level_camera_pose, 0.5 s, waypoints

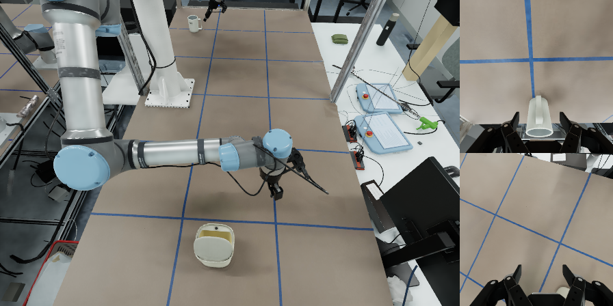R 142 782 413, 5 99 11, 35 9 -93, 88. L -196 892 1955, -56 83 5, -10 0 -100, 88. Camera 988, 0 81 58, 100 0 0
R535696353505599511535509407088 L451723739444583505490500400088

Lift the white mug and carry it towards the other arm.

L449722739443582505491500400088
